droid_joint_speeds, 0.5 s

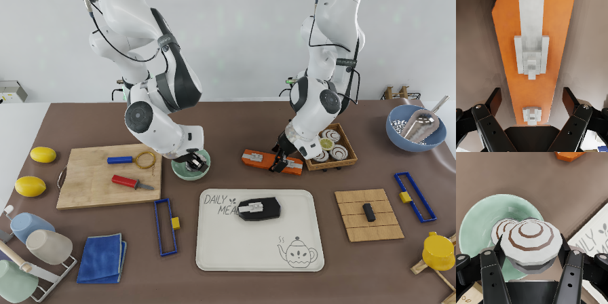R joints 28 16 -9 -106 27 112 -125, 516 -120 103, -27 30 -92, 72 69 2, 60. L joints -41 7 12 -133 -32 139 -75, 460 143 17, -8 -33 -94, 97 -26 1, 86. Camera 1044 -44 891, -58 3 -81, 3 100 1

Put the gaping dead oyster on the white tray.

[-0.04, 0.39, 0.03, 0.58, 0.03, -0.15, 0.13, 0.77, 0.00, 0.00, 0.00, 0.00, 0.00, 0.01, 0.00, 0.02]
